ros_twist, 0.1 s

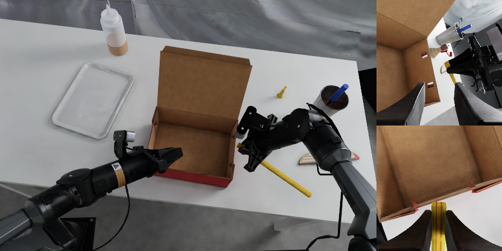R 281 -131 146, 7 36 -93, 94 -35 -7, 13. L 219 51 201, 57 -76 -31, -25 -52 82, 31. Camera -2 14 851, 42 2 -91, 14 -99 5

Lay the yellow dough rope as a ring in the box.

right_twist: {linear: {x: 0.031, y: 0.125, z: 0.067}, angular: {x: 0.22, y: 0.05, z: -0.41}}
right_gripper: {position: 0.000}
left_twist: {linear: {x: 0.000, y: 0.000, z: 0.000}, angular: {x: 0.00, y: 0.00, z: 0.00}}
left_gripper: {position: 0.032}
